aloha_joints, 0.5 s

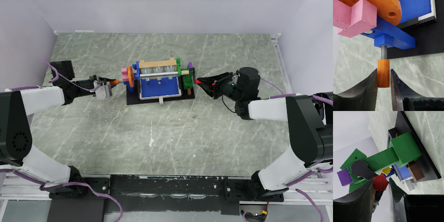R joints 9 105 38 38 -27 87, 404 -137 90, 72 56 -41, -43 -10 -90, 19. L joints 6 102 47 5 60 89, 399 220 80, 43 -82 -38, -76 -10 -64, 17. Camera 1 -1 720, 39 1 -92, 1 -100 0
[0.111, 1.773, 0.815, 0.095, 1.043, 1.550, 0.19, 0.152, 1.837, 0.670, 0.670, -0.474, 1.517, 0.21]

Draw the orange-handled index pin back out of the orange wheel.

[0.111, 1.773, 0.815, 0.095, 1.043, 1.550, 0.15, 0.150, 1.905, 0.700, 0.701, -0.476, 1.517, 0.14]
